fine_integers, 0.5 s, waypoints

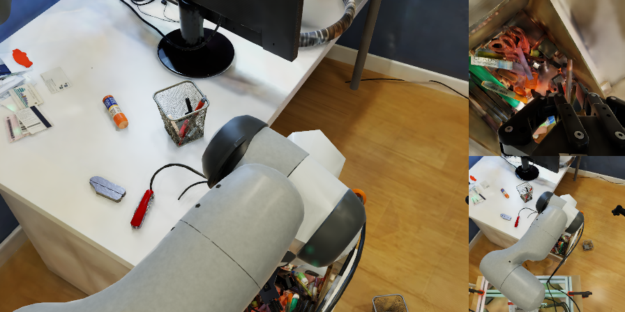R 480 -174 -274, 17 24 -96, 81 52 27, 25. Camera -94 -152 900, 62 6 -78, 10 -99 0
48028,-17426,-27386,14478,27057,4553,2520

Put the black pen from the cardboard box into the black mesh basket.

49589,-16448,-31565,14332,27066,4644,2467
